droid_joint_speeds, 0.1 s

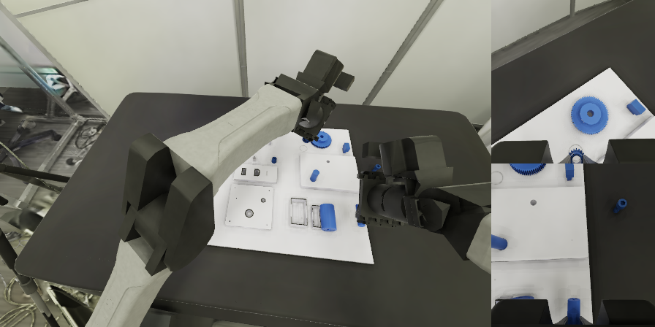R joints 9 82 47 -29 8 12, 288 -216 48, 46 -6 -89, -8 -100 2, 11. L joints -36 143 131 -37 0 0, 496 -108 73, 54 -39 -75, -58 -82 0, 12. Camera 123 10 512, 53 8 -84, 8 -100 -4

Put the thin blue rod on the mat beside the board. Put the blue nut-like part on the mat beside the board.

[0.00, 0.05, 0.04, -0.04, 0.01, 0.01, 0.99, 0.01, 0.01, -0.01, 0.03, 0.00, 0.00, 1.00]
